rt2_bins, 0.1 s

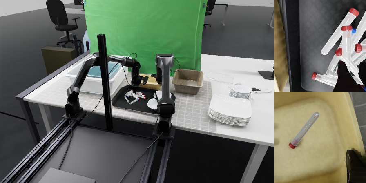R 446 -192 57, 33 -1 -94, -18 -98 -6, 8. L 303 -30 48, 8 3 -100, -100 -1 -8, 23. Camera -906 -398 774, 83 24 -50, 28 -96 0

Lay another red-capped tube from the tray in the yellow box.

0 128 128 128 128 128 128 250 128 128 128 128 128 128 194
